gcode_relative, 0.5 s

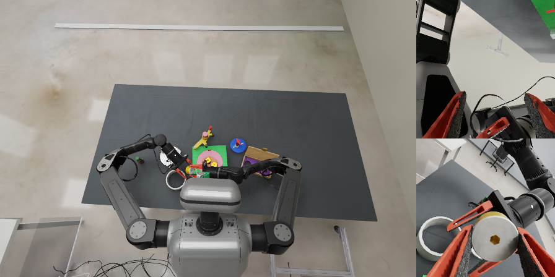R 280 100 260, 13 97 -22, 80 3 59, 41. L 280 118 203, -62 -66 -41, 76 -63 -14, 59. Camera 78 5 1225, 37 1 -93, 3 -100 0

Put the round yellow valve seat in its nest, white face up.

T1 G91 G1 X0.0 Y0.0 Z0.0 A0.0 B0.0 C0.0 S34.5
T2 G91 G1 X44.7 Y9.0 Z-38.3 A16.1 B-17.0 C-11.4 S59.7
